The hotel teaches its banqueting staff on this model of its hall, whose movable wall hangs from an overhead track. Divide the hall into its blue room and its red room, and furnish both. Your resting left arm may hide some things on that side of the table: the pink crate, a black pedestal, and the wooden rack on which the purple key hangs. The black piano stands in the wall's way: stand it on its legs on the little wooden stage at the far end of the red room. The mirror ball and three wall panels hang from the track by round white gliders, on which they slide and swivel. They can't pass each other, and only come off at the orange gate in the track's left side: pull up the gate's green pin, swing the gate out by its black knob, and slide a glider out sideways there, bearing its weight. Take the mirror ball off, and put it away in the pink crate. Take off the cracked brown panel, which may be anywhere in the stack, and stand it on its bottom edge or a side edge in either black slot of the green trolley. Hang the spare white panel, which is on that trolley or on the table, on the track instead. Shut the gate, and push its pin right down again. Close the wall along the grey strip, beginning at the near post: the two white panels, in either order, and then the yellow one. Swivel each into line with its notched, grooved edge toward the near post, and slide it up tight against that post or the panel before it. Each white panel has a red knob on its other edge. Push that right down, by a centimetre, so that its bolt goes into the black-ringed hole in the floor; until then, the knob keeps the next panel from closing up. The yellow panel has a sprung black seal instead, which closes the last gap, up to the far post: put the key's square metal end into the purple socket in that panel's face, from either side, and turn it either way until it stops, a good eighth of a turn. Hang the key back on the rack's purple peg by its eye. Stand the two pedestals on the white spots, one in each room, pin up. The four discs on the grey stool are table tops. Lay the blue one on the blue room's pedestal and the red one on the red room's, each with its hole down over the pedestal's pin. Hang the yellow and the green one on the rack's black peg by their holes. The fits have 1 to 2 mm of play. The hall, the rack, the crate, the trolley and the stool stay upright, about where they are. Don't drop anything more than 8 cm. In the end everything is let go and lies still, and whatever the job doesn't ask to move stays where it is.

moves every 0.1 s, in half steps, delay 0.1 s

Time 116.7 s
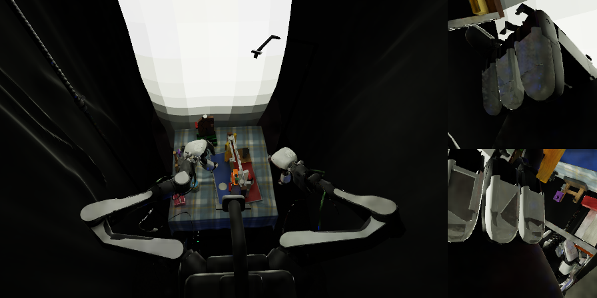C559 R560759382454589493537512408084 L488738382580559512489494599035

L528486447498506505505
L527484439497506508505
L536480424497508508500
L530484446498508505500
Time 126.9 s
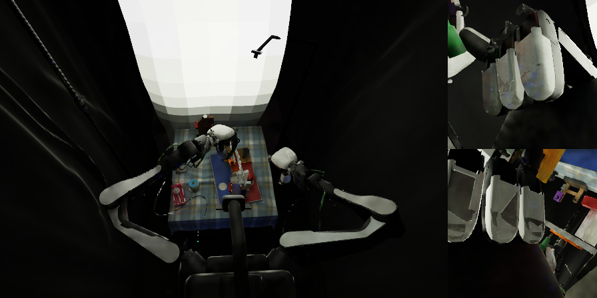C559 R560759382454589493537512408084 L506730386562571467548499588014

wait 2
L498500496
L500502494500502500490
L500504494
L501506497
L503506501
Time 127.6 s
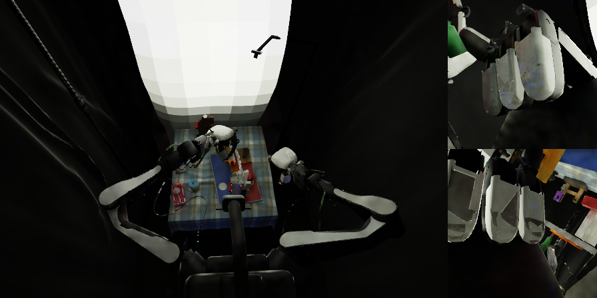C559 R560759382454589493537512408084 L506730385562571466548500588014

L506504504
L508502503
L510502502
L507502501
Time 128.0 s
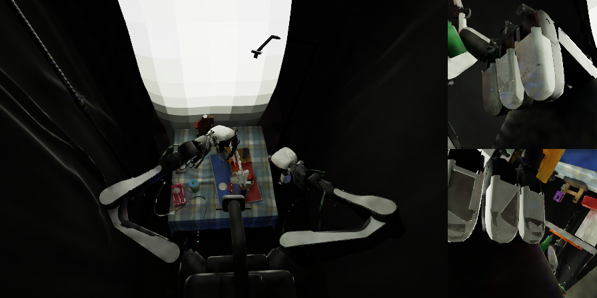C559 R560759382454589493537512408084 L507731386562571466548500588014

L504500500
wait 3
L503500501
L507500501
L509500501
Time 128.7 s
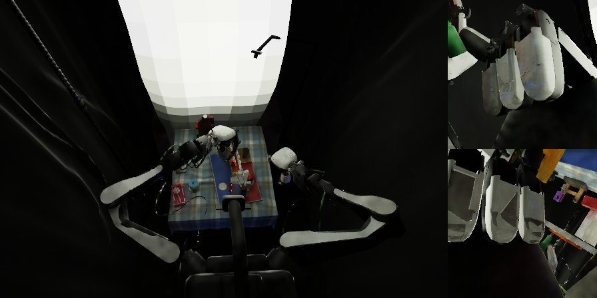C559 R560759382454589493537512408084 L508731386562571466548500588014

L509500501
L504504500
L504508498
L504508498
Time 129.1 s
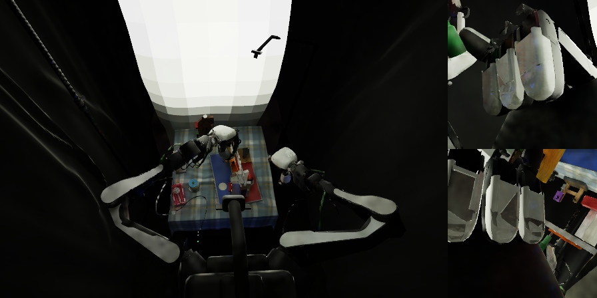C559 R560759382454589493537512408084 L508731386563570466547500588014

L502506499
L501506497
L501506497
L501506497
L500506500
L500506500
L501506497
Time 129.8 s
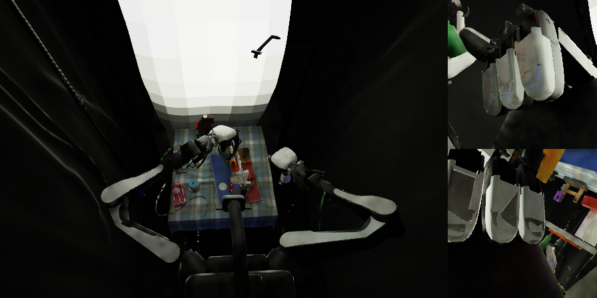C559 R560759382454589493537512408084 L509731386563570466548499588014

L501506497
L499506498
L500504500
hold
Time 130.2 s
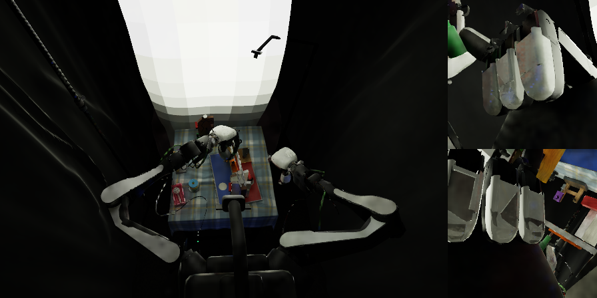C559 R560759382454589493537512408084 L509731386563570466548499588014

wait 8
L497502499
L497502497
L495500498
L494490500
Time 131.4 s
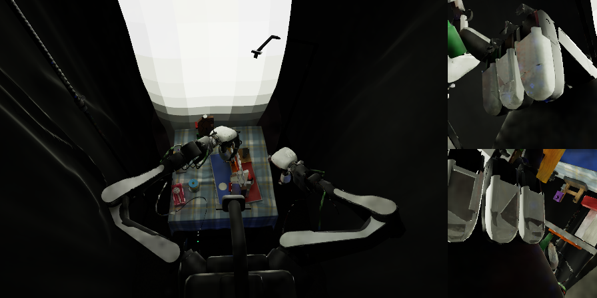C559 R560759382454589493537512408084 L509732386561571466549500587014

L493492499
L491496499
L491496499
L492496501
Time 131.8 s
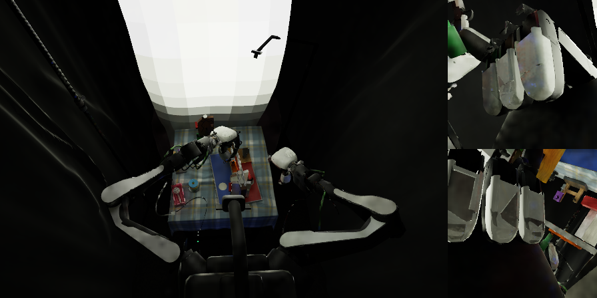C559 R560759382454589493537512408084 L509732385561571466549499587014

L492496501
L492496501
L492496501
L492496501
L494498500
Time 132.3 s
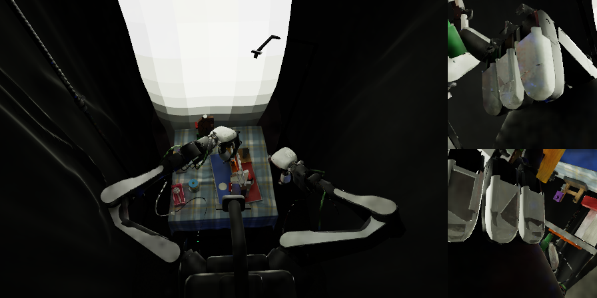C559 R560759382454589493537512408084 L508732385562571466549499587014

L496498502
hold
hold
hold
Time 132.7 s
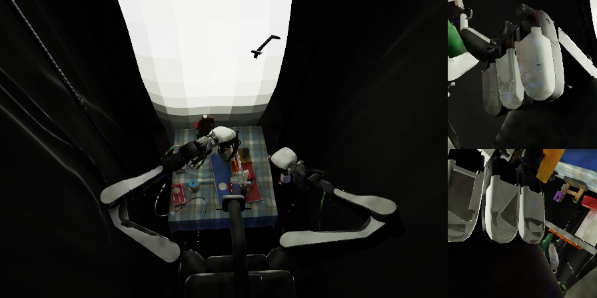C559 R560759382454589493537512408084 L508732385562570466548499588014

L498502501
L497504499
L497510499
L497514499
L497514499
L497510499
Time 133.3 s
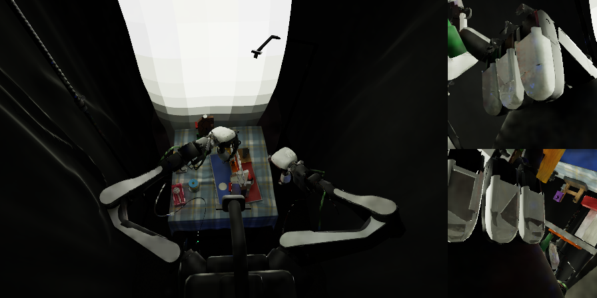C559 R560759382454589493537512408084 L508732385564570466548498588014

L497508499
L497508499
L497508499
L497508499
L497508499
L497508499
L497506499
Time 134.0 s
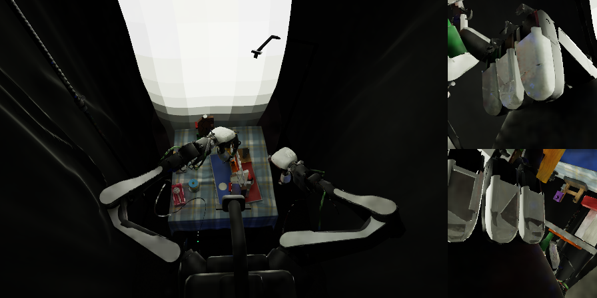C559 R560759382454589493537512408084 L508733385563570466548498588014

hold
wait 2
R490502498495500509500 L500500500500500500527
R482504494490500517500 L500500500500500500527
R475508491488500522494 L500500500500500500520
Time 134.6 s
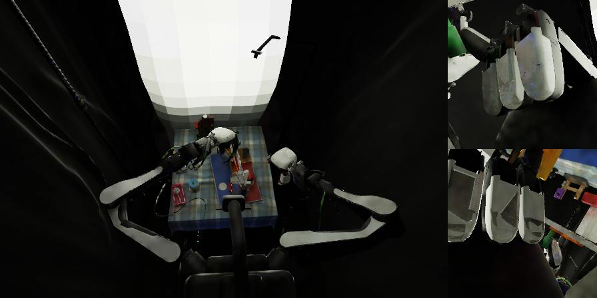C559 R558759380450586491536511407084 L507734385562571466548500588018

R472510490487500525494 L512486502504502494513
R467510488486498528490 L513486501504502494509
R467512488486498530492 L508490499502502495507
R469510487485498530489 L489472509501500497505
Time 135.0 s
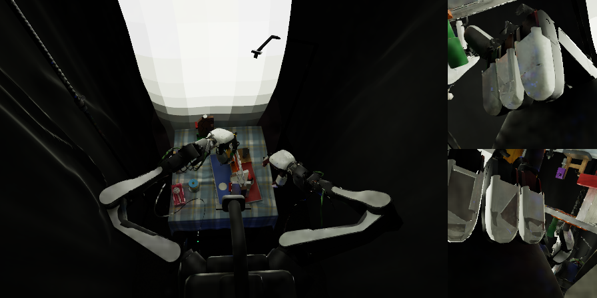C559 R552761377434573482534508406079 L506735385562571466547501588030

R469510487484496528492 L472454521501498497505
R469510487486496528490 L463482520502490490500
R469510487484498528493 L459524515503480486500
R469510487484498528490 L457550490497482488500
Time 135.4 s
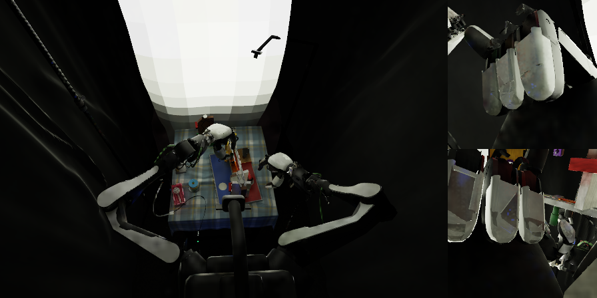C559 R545762374421555474534504406068 L504730388567568470545496589031

R467508488484498528493 L463548468496490491500
R474508489488498524493 L471532458494490492500
R479508491491496519495 L474526454491488495500
R490506496494498511500 L486522452491488495500
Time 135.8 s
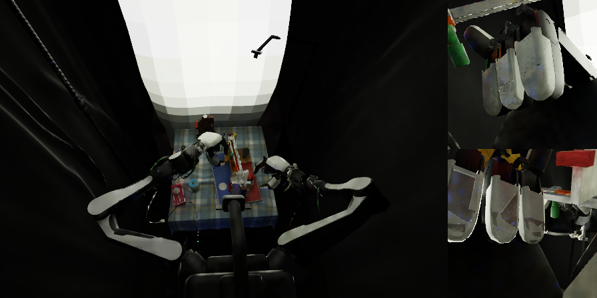C559 R540762372413537468534500406059 L498737383575562474536496593031

R496504502 L494520450491486495500
L499522446491486495496
L503522445492486492500
L503526445494486492500
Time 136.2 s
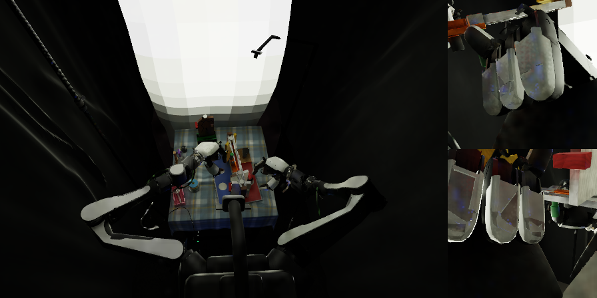C559 R539763372412534467535500406058 L498740375580556479526499597031

L501530445494486492500
L502534443495484489500
L505534444497484488500
L503532451497488493500
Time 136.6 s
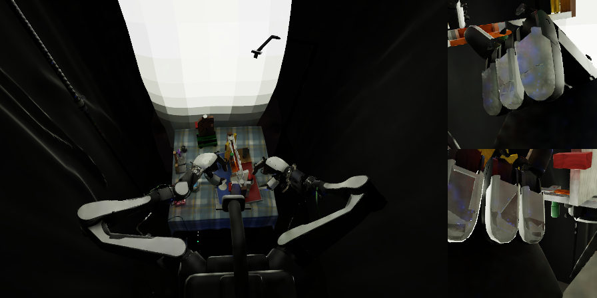C559 R539763372412533467535500406058 L499744365588546489514498599031

L507530460497490493500
L509524470496490491500
L513524473495492489500
L512520476496494491500
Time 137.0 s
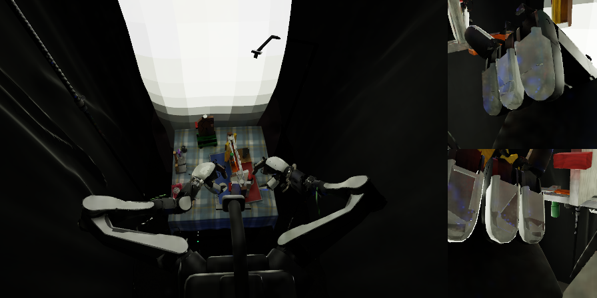C559 R539763372412533467535500406058 L500748360591540495506499600031

L509518481497496493500
L508514484498496494500
L509514490499496492500
L510516494499496487500
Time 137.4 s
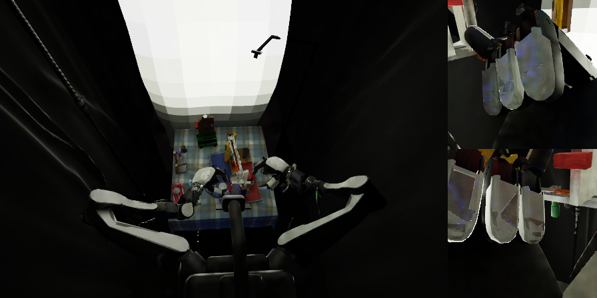C559 R539763372412533467535500406058 L501750357593536499502499600031

L509520496499496487500
L504516498498498494500
L500510500
hold
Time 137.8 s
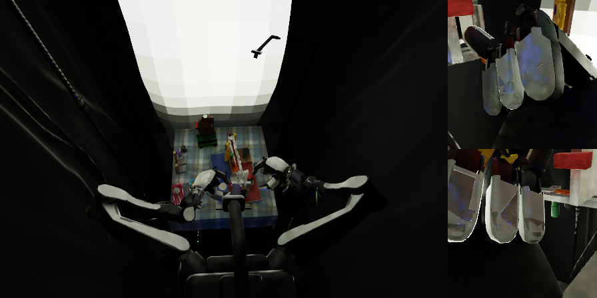C559 R539763372412533467535500406058 L502752356595531500500500600031

hold
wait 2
R489478509496500510485
R475456519491500521485
R467444529493502525474
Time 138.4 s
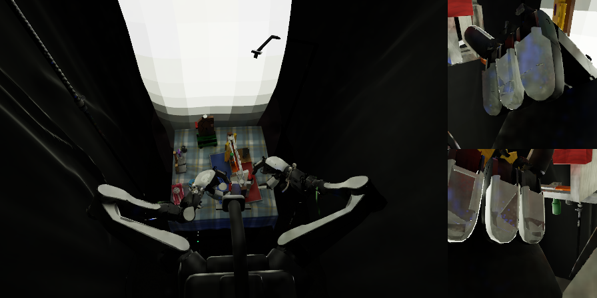C559 R537760372410528466535498406050 L502752357595531500500500600031

R465444530494502526481
R461470510495500515488
R463494494
R473504487
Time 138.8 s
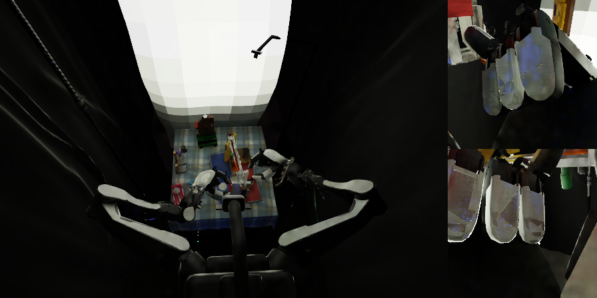C559 R531752377407514467534500406028 L502752357595531500500500600031

R472502486
R476502490
R478502490
R481502491
